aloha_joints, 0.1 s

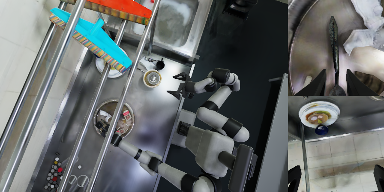R joints 32 66 104 -143 10 -62 -82, 311 -275 379, 79 0 -61, 12 98 16, 89. L joints -36 2 -14 -65 -6 65 -27, 643 120 59, 44 -17 -88, -44 -90 -4, 24. Camera 420 -110 1081, 2 -8 -100, -95 -31 0
[-0.627, 0.029, -0.236, -1.135, -0.106, 1.126, -0.465, 0.27, 0.551, 1.150, 1.810, -2.499, 0.176, -1.077, -1.430, 0.99]

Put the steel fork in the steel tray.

[-0.599, 0.136, -0.284, -1.345, -0.042, 1.260, -0.475, 0.27, 0.621, 1.089, 1.655, -2.478, -0.105, -0.892, -1.177, 0.99]
